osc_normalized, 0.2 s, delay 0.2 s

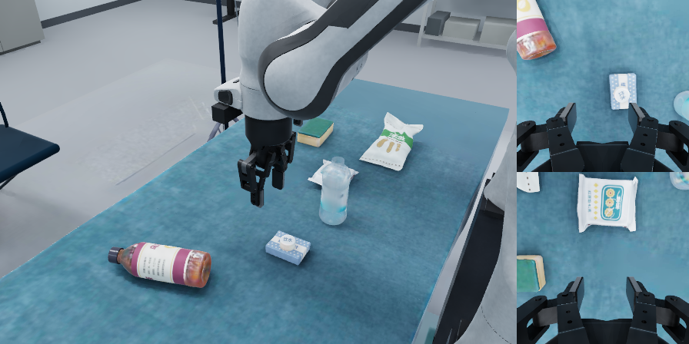R 490 -126 158, 4 0 -100, 1 100 0, 45. L 413 194 171, 0 0 -100, -11 -99 0, 55. Camera 123 743 621, 41 -72 -55, -87 -49 0

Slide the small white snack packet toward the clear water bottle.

[0.001, 0.002, -0.002, 0.004, -0.001, 0.002, -0.06, 0.000, 0.000, 0.000, 0.000, 0.000, 0.000, -0.29]
